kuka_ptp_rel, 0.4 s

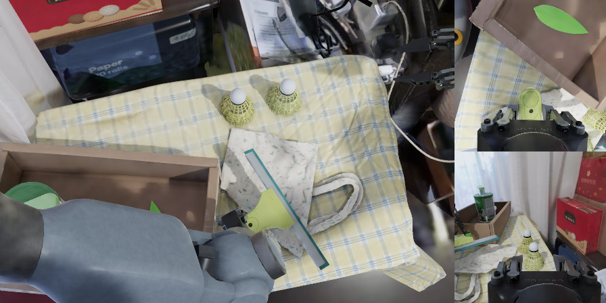R joints 4 29 -59 54 72 21 -74, 537 -298 160, 23 90 -36, 97 -26 -3, 49. L joints 135 72 -77 -124 68 -30 43, 345 -5 75, 33 -17 -93, 91 30 27, 38. Camera 172 68 1098, 29 -6 -96, -22 -98 0

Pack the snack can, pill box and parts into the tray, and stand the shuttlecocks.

R: GRIP(49.8)
L: PTP_REL {A1 -12.85, A2 -4.28, A3 0.79, A4 -5.99, A5 -3.93, A6 -1.46, A7 -5.84}
L: GRIP(25.1)
